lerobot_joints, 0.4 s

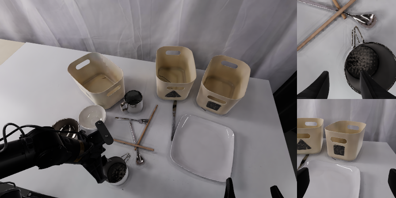R joints -3 0 1 -7 12 6, 184 -287 191, 99 5 -12, 6 -100 3, 100. L joints -43 71 -38 -5 41 7, 190 126 119, 23 -24 -94, -69 -73 2, 37. Camera 83 -45 641, 56 13 -82, 22 -98 0
{"right_j1.pos": -2.8, "right_j2.pos": 0.0, "right_j3.pos": 0.6, "right_j4.pos": -6.5, "right_j5.pos": 12.1, "right_j6.pos": 5.8, "right_grip.pos": 100, "left_j1.pos": -42.7, "left_j2.pos": 70.8, "left_j3.pos": -38.3, "left_j4.pos": -4.6, "left_j5.pos": 41.4, "left_j6.pos": 6.5, "left_grip.pos": 37}

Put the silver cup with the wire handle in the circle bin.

{"right_j1.pos": -2.8, "right_j2.pos": 0.0, "right_j3.pos": 0.6, "right_j4.pos": -6.5, "right_j5.pos": 12.1, "right_j6.pos": 5.8, "right_grip.pos": 100, "left_j1.pos": -43.9, "left_j2.pos": 73.7, "left_j3.pos": -35.1, "left_j4.pos": -3.7, "left_j5.pos": 34.3, "left_j6.pos": 5.5, "left_grip.pos": 36}
